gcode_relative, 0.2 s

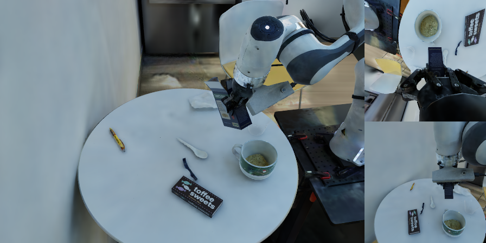R 531 51 226, -2 -30 -96, 92 36 -13, 44. Camera 847 787 922, -14 -71 -69, -98 18 1

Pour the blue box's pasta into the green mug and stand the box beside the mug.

G91 G1 X-18.3 Y20.9 Z1.5 A2.9 B1.0 C2.3 S3.3
